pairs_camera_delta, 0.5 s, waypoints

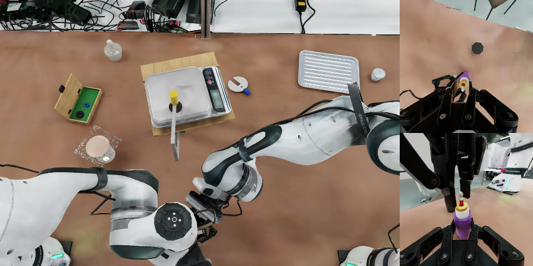R -49 349 914, -55 83 6, -79 -54 27, 41. L -49 321 840, 1 45 89, -97 23 -11, 36. Camera 1023, -1 -42 -91

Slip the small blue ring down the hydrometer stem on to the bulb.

R: rotation rx=+0.1 ry=+0.0 rz=-0.1 grip=-41 | L: position x=-47 y=-64 z=-44 rotation rx=+2.1 ry=+0.4 rz=+0.8 grip=-1
